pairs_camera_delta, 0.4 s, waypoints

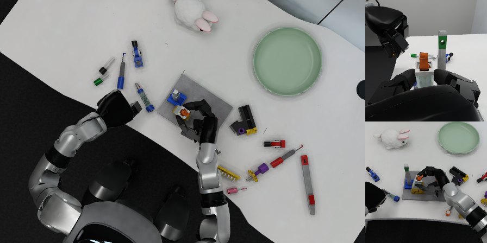R 0 -26 1302, -82 -52 23, 56 -82 10, 23, tips -10 58 134, -10 90 131, -47 33 64. L -168 -28 1325, -6 -9 99, 94 -34 2, 14, tips 4 70 123, 6 92 129, 44 39 55. Camera 1392, 0 -7 -100

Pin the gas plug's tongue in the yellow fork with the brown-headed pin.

R: position x=+3 y=+2 z=+4 rotation rx=+0.1 ry=+0.0 rz=+0.0 grip=-23 thumb thumb_x=+0 thumb_y=+0 thumb_z=+0 index index_x=+0 index_y=+0 index_z=+0 middle middle_x=+0 middle_y=+0 middle_z=+0 | L: position x=+0 y=+0 z=+0 grip=-14 thumb thumb_x=+0 thumb_y=+0 thumb_z=+0 index index_x=+0 index_y=+0 index_z=+0
